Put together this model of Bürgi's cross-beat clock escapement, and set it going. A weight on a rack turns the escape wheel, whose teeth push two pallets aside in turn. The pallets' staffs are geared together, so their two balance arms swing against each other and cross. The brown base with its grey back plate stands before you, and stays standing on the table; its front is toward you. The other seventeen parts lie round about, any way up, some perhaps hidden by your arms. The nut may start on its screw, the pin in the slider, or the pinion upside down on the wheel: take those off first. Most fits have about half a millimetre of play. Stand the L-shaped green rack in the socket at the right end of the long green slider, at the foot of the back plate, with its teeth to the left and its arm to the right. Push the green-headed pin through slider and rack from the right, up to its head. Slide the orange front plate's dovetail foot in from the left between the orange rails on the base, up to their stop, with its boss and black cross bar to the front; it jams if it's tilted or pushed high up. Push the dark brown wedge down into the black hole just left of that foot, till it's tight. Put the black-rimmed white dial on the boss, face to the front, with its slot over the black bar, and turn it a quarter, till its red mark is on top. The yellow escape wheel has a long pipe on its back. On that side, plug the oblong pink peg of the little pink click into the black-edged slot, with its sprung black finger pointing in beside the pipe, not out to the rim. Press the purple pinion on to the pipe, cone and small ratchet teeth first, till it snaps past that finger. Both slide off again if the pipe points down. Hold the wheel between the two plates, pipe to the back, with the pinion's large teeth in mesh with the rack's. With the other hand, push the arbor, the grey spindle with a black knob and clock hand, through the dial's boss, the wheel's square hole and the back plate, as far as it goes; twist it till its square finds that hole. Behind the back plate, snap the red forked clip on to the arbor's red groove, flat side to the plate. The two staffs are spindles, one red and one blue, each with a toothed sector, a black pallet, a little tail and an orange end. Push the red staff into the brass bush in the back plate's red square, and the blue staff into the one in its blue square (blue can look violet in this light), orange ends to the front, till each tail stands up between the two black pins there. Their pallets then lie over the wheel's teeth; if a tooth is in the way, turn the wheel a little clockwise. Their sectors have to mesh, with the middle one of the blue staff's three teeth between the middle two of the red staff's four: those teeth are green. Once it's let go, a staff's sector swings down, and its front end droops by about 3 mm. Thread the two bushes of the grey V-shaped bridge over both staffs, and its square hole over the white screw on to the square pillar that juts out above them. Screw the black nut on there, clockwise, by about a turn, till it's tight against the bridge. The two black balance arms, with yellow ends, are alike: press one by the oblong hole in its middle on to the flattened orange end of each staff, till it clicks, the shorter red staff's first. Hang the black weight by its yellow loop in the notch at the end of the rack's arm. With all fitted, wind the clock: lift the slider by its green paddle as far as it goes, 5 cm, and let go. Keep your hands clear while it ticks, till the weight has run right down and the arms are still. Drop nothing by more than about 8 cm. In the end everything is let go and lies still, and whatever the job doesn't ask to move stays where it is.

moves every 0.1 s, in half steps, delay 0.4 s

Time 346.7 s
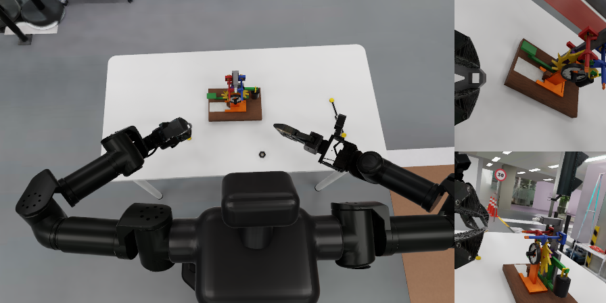C572 R538758355415516549523597509017e642701268 L462780366543569559552535422026e383700269

L555476508515478478490
L552476508517478476490
L552480505515478478490
L551484503514478479490
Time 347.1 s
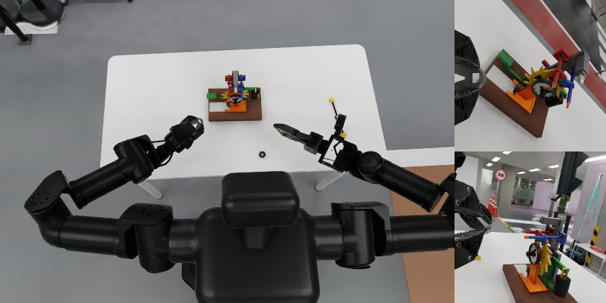C572 R538758355415516549523597509017e642701268 L473776369542554573570532436026e385707271

L551480506515476478490
L546482507515476478490
L547484504515476478490
L545484505517476479490
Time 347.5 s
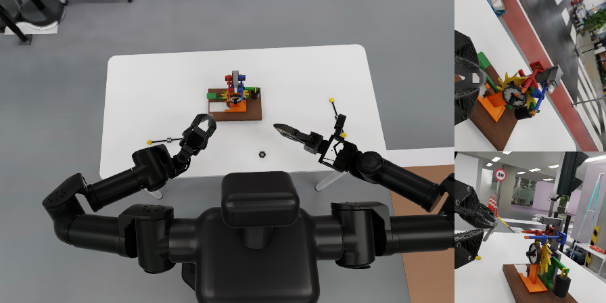C572 R538758355415516549523597509017e642701268 L483770371535537586585527454026e391719272

L545486505515476480490
L541486506515474480490
L542484505514476479490
L541486506514476479490
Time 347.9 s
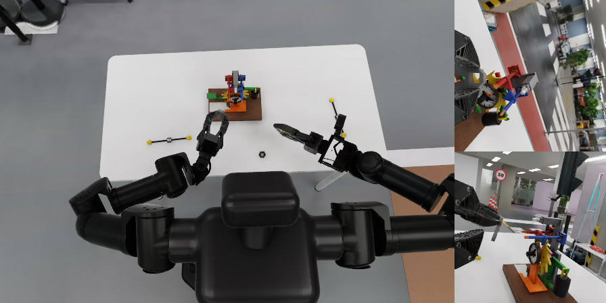C572 R538758355415516549523597509017e642701268 L493765373523520595595517473026e402735274

L537484512515474480490
L524494527510484490490
L511500543503494498490e540516509
L496496534e518508504
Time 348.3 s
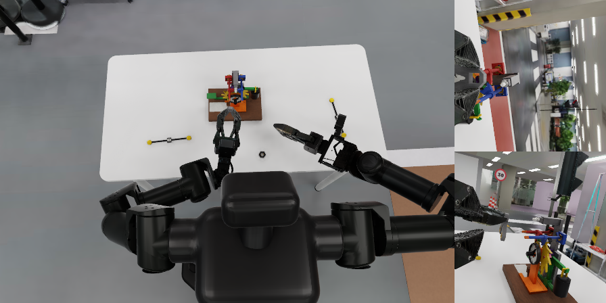C572 R538758355415516549523597509017e642701268 L501761374507506600600504493026e417747275

L494494512
hold
hold
hold
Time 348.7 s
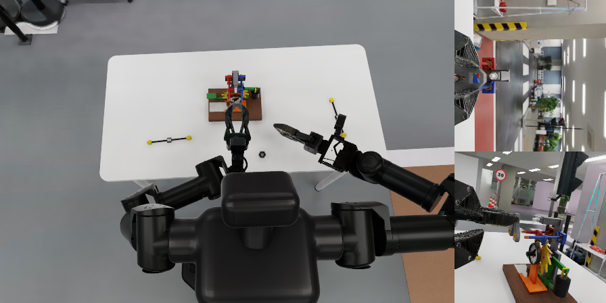C572 R538758355415516549523597509017e642701268 L505760380500502600600499500026e428753276

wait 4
L499504506
L499506511503502500490
L499504511
L497502510
L499498508
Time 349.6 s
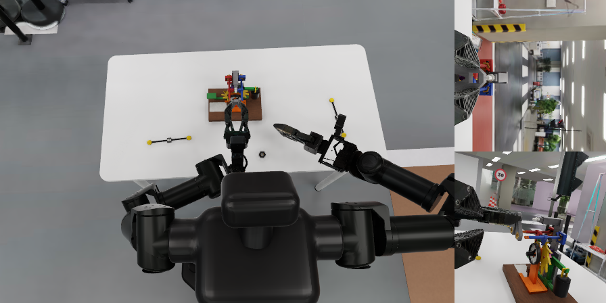C572 R538758355415516549523597509017e642701268 L505760381499502600600499501026e428753276

L499498508
L499498508
L499498508
L499498511
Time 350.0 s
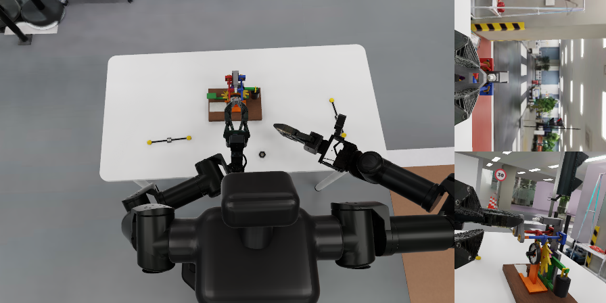C572 R538758355415516549523597509017e642701268 L505761382500501600600499500026e429753276

L498498514
L499498511
L500498510
L499500508
